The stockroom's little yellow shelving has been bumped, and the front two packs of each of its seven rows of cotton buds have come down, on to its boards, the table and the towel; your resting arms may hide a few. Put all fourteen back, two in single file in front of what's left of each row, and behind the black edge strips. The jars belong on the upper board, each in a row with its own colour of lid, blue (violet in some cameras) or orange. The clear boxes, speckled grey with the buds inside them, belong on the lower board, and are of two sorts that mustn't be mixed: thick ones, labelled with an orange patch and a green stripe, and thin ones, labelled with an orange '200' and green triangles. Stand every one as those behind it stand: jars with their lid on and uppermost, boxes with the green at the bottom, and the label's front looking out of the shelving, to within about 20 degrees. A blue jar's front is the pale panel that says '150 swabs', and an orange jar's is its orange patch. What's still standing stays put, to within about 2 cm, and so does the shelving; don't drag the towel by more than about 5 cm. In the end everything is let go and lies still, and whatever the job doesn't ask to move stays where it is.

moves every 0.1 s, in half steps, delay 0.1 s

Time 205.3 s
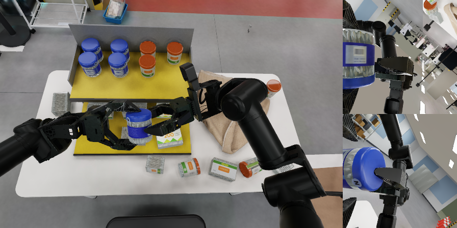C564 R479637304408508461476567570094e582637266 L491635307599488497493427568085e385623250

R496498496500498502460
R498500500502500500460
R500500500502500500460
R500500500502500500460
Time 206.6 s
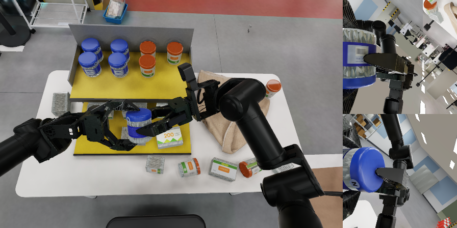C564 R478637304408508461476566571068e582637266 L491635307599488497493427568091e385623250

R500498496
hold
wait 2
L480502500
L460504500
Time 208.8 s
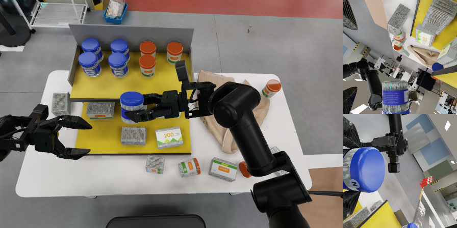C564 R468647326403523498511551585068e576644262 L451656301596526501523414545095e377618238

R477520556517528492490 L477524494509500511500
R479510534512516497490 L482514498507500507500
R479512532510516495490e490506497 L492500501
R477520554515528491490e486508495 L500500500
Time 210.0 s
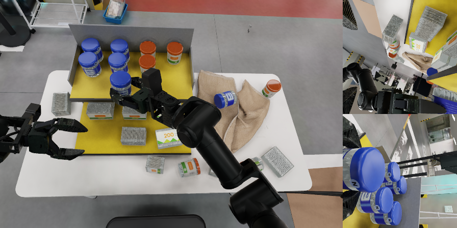C564 R458659359427531562568515572068e562651258 L449659301595531502528413541095e378624234

R478512524510518495490
R484512520506516495490e489490513
R490510519508516495490e498486520 Le509522489
R492506519509512493490 Le511526487
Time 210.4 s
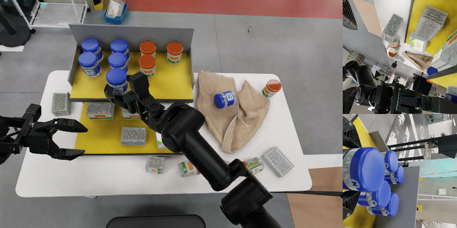C564 R454661365440528575579507561068e556651259 L448659301595532502528413541095e379626233

R493508515506510495490
R493500511504506498490
R493500511504506498490e504484520
R495500514506508497490e504482524 Le509520489
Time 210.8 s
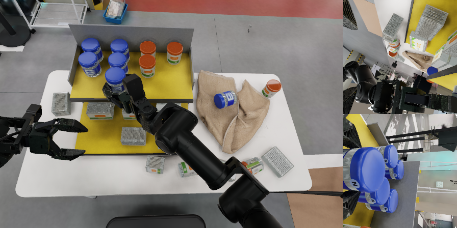C564 R453662367444528578582504557068e554650260 L449659301595531502527413541095e380629232

R497504516507508493490 Le511524489
R497506512506508495490
R492500505
R496498500e503492510
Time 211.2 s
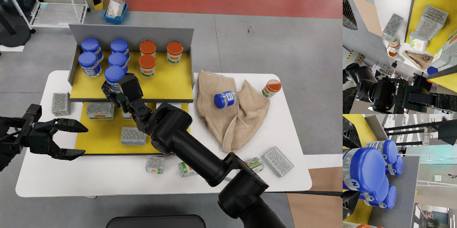C564 R453663369449526582585500553068e554647263 L449659301595531502527413541095e381631232

Re507492509
R503498506
R500498504
hold
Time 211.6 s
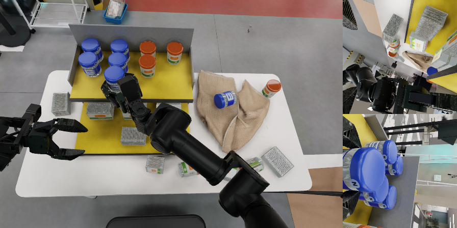C564 R453663369449526582585500553068e554647263 L448659301595531502527413541095e381631232

hold
hold
hold
hold
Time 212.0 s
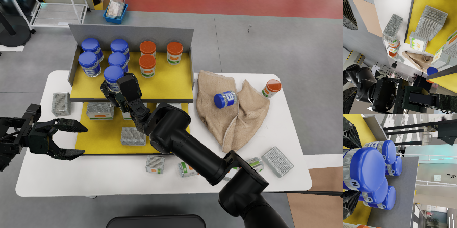C564 R452663369449526582585500553068e554647264 L448659301595531502527413541095e382631231

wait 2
R503514508
R501524512
R501526512
R495520507e503486516
R497516506e506484518
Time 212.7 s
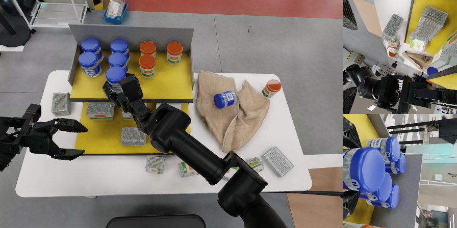C564 R452667371449526582585501552068e553646264 L448659301595531502527413541095e382631231

R501516508
R501514506
R498514502
R496512502e501490512
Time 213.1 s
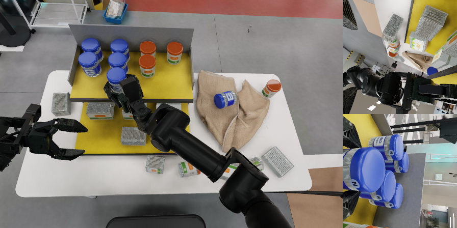C564 R453670373450526582585500552068e554644266 L448659301595531502527413541095e382631231

R496510500e505486514
R500504502502500496514
R500502502502500498512
R498502500500498500510
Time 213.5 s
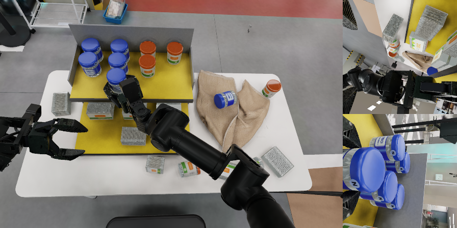C564 R453671373450526583585499552071e554643268 L448659301595531502527413541095e382631231

R498504498500498500505
hold
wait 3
R510496483
R521492466
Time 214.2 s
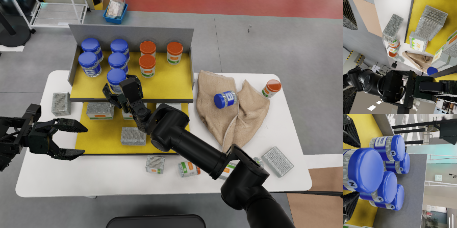C564 R453671372449525582585499553079e557643267 L448659301595531502527413541095e382631231

R531490449498496498500
R536490438498494498500
R528490457
R528502455498486496505e564490496
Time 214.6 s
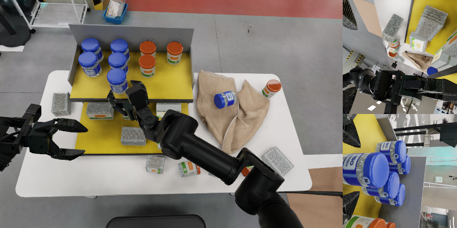C564 R459669363448526581584499554079e566645265 L448659301595531502527413541095e382631231

R533508445495474494505e582480496
R539504460497478492500
R536508458495476492506
R533512445495468492500
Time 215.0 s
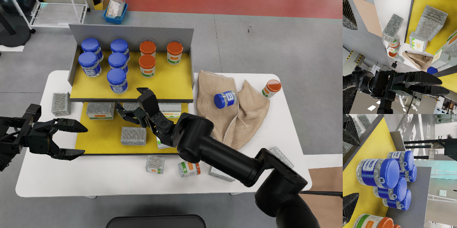C564 R464670354437531571574498567083e579642263 L448659301595531502527413541095e382631231

R547522447495466490506
R547524447495464490505
R546528450495464490505
R546532454495466488500
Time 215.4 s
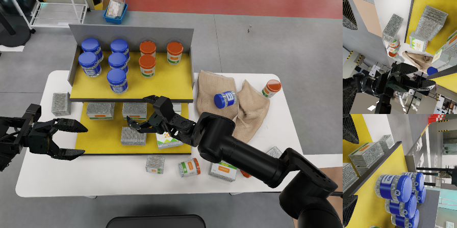C564 R471675342423537551554498584089e592636261 L448659301595531502527413541095e382631231

R530520475497482492500
R531526483499482494500e517494490
R531540467497470494500e515496491
R533536483495482494500
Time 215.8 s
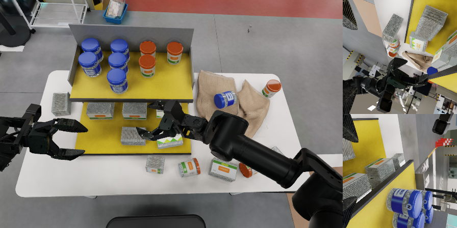C564 R477680334416542534536497593092e597632260 L448659301595531502527413541095e382631231

R531538487497482494500
R530542477497472494500
R533544487497480494500
R526536494498486496500
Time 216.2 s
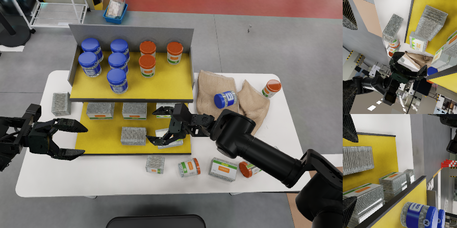C564 R484690329413547517519499598092e598632260 L448659301595531502527413541095e382631231

R521532490498484496500
R519530490500486496500
R514522495500488498500
R506514495500492498500
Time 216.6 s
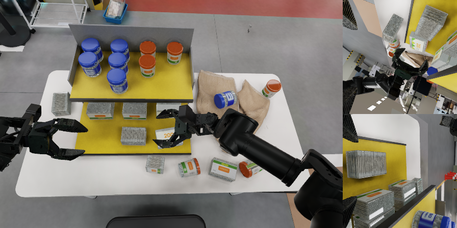C564 R488696327413549507508499600092e597632261 L448659301595531502527413541095e382631231

R504510500500494498500
R504508496500494500500
R508512497500494500500
R506512495500494498500
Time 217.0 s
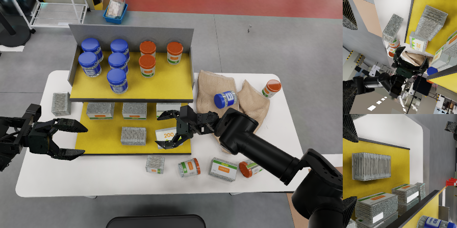C564 R490698326413549504504499600092e596632261 L448659301595531502527413541095e382631231

R506514495498494498500
R504510496500494500500
R504506500
hold
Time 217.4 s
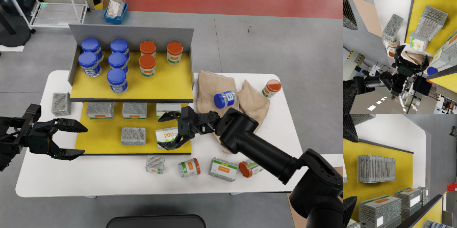C564 R491700326414550501501499600092e595633262 L448659301595531502527413541095e382631231

hold
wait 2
R484510497
R470518497498502500500
R457522496
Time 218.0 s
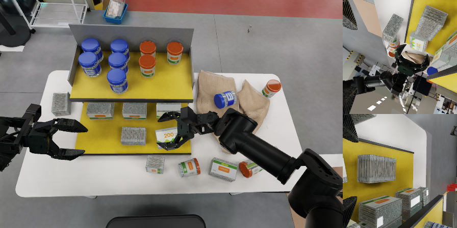C564 R488702325413550501501500600092e593634262 L448659301595531502527413541095e382631231

R460522498
R474516498
R478514500
R478514502
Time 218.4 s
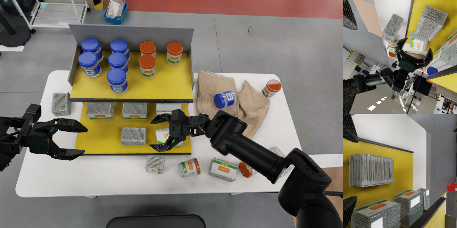C564 R483705325413550501501500600092e589636263 L448659301595531502527413541095e382631231

R476512500
R480508500
R484508501
R484508499
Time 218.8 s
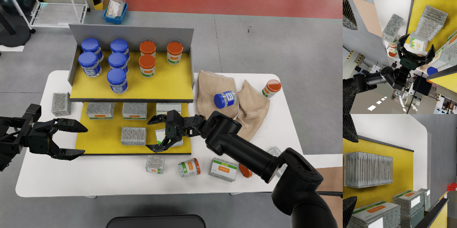C564 R479707325414550501501500600092e585637264 L448659301595531502527413541095e382631231

R488506501
R488506501
R488506501
R490504501500500500460
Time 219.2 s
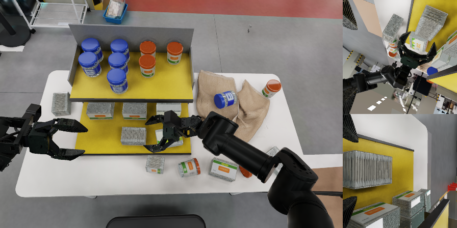C564 R477708325414550501501500600092e583638265 L448659301595531502527413541095e382631231

R494502501500500500460
R498500500500502500460
R500500500500500500460
R500500500500500500460
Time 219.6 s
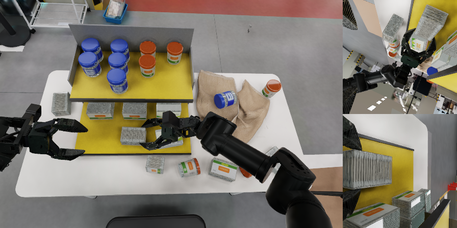C564 R476709325414550501502501600068e583639265 L448659301595531502527413541095e382631231

R500500502500500500460
R500500502500500500460
hold
R500480502
R500458502
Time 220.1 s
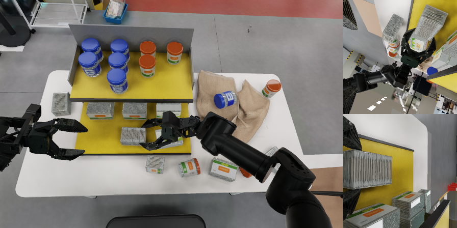C564 R476709325414551501502501600068e584638265 L448659301595531502527413541095e382631231

R508432499496504504490
R516420499489508509490
R534428495481512512490
R541436492475514514490
